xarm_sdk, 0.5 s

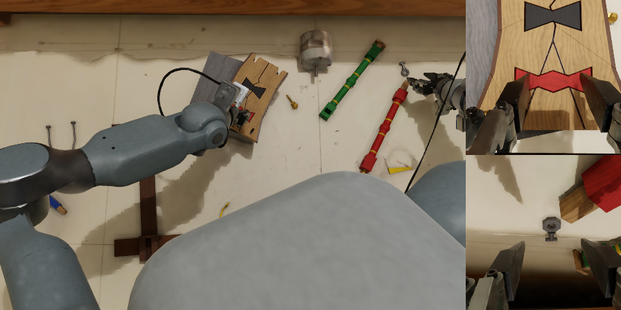R 320 -694 56, 61 -8 -79, 15 99 1, 54. L 421 -150 153, 30 -41 -86, -82 -58 -1, 47. Camera 93 13 1203, 20 -9 -98, -41 -91 0
right.set_servo_cartesian([319.7, -693.8, 56.0, 179.3, 38.0, 171.2])
right.set_gripper_position(456)
left.set_servo_cartesian([420.5, -150.0, 153.2, -179.6, -30.4, -55.1])
left.set_gripper_position(392)

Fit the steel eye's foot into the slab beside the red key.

right.set_servo_cartesian([331.9, -693.3, 39.8, 179.8, 37.6, 171.0])
right.set_gripper_position(361)
left.set_servo_cartesian([420.5, -150.2, 153.5, -179.6, -30.4, -55.1])
left.set_gripper_position(382)
